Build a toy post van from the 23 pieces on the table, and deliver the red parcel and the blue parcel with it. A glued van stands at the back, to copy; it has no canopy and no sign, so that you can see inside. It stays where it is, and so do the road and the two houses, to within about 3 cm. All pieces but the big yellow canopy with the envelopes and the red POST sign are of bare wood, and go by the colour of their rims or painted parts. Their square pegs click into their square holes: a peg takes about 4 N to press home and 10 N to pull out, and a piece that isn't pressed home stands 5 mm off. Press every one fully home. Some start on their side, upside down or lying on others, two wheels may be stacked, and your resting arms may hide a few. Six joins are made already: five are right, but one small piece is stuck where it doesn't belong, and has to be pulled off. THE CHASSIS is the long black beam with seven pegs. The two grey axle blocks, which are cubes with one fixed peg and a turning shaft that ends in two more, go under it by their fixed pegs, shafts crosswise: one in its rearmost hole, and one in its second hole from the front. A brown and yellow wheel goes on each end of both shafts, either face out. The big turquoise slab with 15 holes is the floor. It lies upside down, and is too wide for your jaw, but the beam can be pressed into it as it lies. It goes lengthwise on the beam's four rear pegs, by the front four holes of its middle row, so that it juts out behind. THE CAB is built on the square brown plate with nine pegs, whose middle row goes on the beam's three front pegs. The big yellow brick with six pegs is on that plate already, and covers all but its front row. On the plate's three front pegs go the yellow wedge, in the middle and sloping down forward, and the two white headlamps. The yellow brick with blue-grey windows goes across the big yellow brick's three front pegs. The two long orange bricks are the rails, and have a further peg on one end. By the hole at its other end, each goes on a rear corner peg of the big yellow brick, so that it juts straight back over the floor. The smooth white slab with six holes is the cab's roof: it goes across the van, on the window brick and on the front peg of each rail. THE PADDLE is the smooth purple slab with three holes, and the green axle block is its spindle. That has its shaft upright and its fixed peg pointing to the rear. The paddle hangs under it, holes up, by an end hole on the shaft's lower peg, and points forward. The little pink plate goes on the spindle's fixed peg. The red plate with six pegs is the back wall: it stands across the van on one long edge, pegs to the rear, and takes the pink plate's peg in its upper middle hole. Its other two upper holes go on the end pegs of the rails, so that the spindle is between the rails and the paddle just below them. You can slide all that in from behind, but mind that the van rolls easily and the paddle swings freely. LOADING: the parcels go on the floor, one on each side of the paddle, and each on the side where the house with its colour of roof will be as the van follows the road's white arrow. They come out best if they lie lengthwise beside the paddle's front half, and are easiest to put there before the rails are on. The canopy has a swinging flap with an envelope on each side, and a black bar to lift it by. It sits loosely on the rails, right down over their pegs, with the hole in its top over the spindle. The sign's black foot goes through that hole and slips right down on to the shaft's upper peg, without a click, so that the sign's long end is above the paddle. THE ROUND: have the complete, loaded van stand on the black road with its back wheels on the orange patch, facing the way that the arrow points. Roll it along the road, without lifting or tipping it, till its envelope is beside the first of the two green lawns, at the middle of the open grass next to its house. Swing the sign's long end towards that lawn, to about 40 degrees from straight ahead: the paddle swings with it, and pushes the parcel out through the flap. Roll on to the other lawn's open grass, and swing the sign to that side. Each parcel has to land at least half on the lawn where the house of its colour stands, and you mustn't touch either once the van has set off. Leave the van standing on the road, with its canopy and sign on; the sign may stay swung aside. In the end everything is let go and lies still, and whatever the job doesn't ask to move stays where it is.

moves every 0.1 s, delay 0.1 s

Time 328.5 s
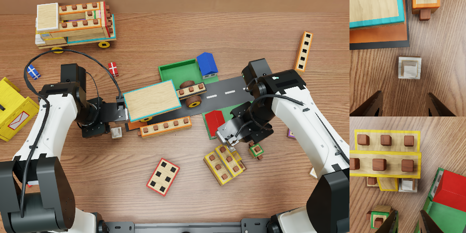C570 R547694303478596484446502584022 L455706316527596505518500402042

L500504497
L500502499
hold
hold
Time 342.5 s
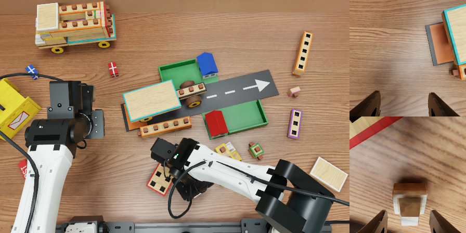C570 R518717271514597479584499554041 L449684314500591542600499502046

hold
hold
R500501500500500500460
R500500500500500500460
R500500500500500500483
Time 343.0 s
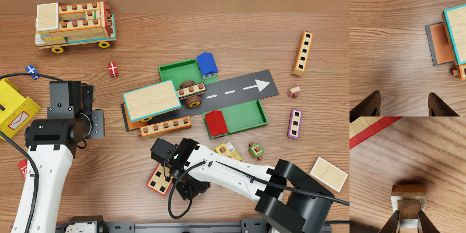C570 R518717271514597479584499554018 L449684314500591542600499502046

R500500500500500500484
R500500500500500500484
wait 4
R500493500
R500486500
R503468504500505500490
R503450509501509502490
R506435522504520506490
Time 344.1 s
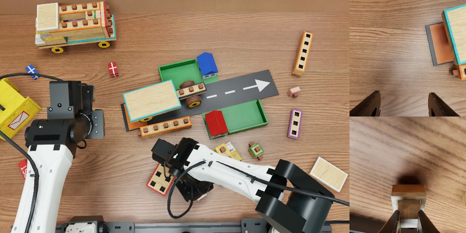C570 R522712269520595474585496552018 L449684314500591542600499502046

R513427531506530507490
R527431535506542505490
R534437535506549504490
R542449531505556503490
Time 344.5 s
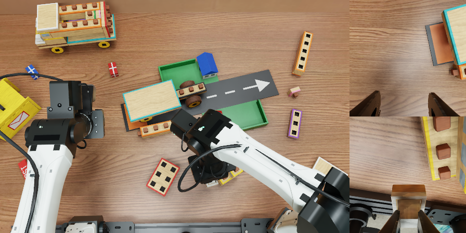C570 R531691279508596471599497515018 L449684314500591542600499502046

R546458527504560503490
R549477519503563502490
R550492514502563502490
R544516504500557501490
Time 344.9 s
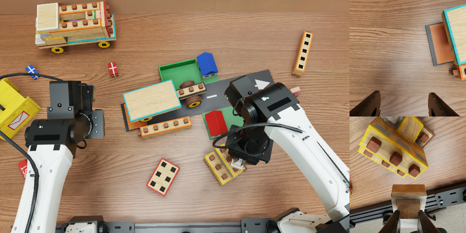C570 R548684287488596475586498450018 L449684314500591542600499502046

R537534501499551501490
R518539498498534501490
R505536498498521501490
R495529500499510501490
